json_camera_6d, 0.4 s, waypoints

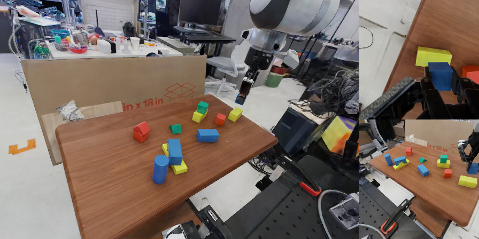R 218 -76 610, -17 80 57, -49 43 -76, 29. Camera 333, 17 -81 -57
{"arm": {"position": [0.218, -0.076, 0.610], "rotation": [0.856, 0.409, -0.317, -0.487, 0.431, -0.760], "gripper": 0.029}}

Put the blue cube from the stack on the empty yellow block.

{"arm": {"position": [0.219, -0.065, 0.617], "rotation": [0.858, 0.408, -0.311, -0.482, 0.433, -0.761], "gripper": 0.000}}
